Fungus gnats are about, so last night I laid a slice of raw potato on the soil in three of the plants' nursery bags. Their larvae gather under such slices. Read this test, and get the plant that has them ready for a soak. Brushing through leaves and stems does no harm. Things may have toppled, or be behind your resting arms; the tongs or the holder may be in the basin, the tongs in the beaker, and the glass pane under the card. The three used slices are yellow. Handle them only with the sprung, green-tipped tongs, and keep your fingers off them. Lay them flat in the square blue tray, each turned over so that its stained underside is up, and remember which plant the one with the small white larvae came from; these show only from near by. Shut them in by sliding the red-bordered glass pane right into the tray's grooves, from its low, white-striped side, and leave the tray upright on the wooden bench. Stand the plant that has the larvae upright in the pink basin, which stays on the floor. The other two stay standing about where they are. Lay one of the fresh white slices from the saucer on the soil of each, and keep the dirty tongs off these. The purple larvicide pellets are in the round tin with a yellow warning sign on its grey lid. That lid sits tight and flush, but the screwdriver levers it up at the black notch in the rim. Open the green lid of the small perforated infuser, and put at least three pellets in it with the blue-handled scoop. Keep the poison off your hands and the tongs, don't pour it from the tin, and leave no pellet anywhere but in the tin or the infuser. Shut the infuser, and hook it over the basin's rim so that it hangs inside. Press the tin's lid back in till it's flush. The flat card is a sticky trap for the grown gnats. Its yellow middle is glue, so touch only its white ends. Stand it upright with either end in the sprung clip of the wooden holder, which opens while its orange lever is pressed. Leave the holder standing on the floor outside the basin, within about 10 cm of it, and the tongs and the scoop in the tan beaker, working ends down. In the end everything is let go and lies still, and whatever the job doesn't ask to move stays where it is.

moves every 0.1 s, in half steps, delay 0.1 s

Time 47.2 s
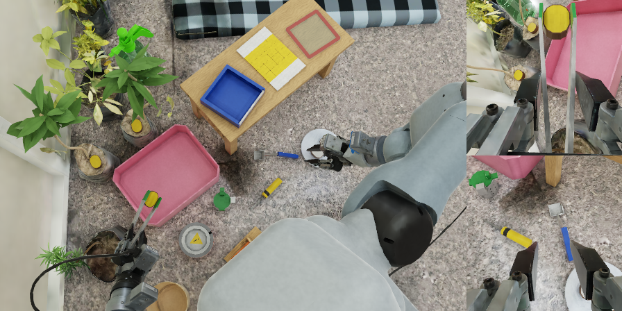C575 R553814332438577515524501597031e620669334 L444783282498558581568561459029e439716134

L523462545509528523490
L526464544509526523490
L524468543509526523490
L518478528507516514490
L514482524507512511490
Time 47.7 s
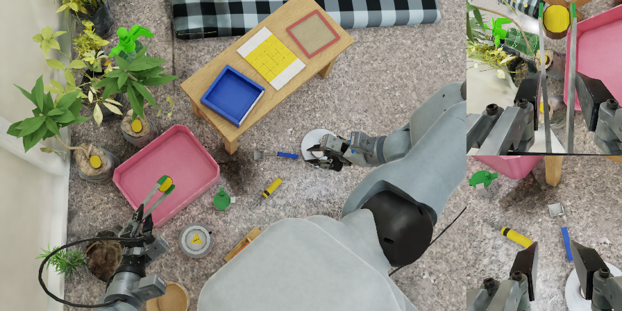C575 R553814332438577515524501597031e620669334 L449777291504553585547574451029e434719139

L514484524505514512490
L514482527507516514490
L506488518505510509490
L506492515502506507490
L507490514504508508490
